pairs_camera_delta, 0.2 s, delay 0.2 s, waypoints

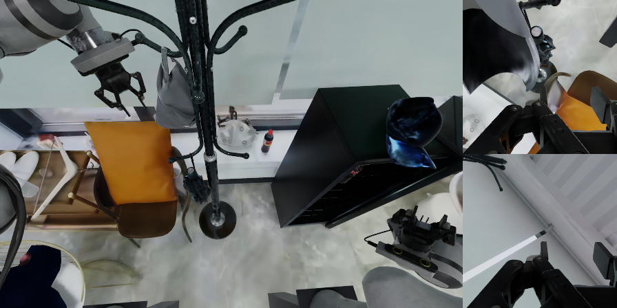R 537 164 526, -36 -69 -63, 70 24 -67, 53. L -303 -142 618, 31 75 58, -81 53 -24, 50. Camera 1617, 3 -53 -84

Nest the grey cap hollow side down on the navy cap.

R: position x=-51 y=+0 z=-31 rotation rx=+9.9 ry=+4.7 rz=+7.6 grip=-1 | L: position x=+36 y=-21 z=-8 rotation rx=-2.5 ry=+1.9 rz=-0.8 grip=-1
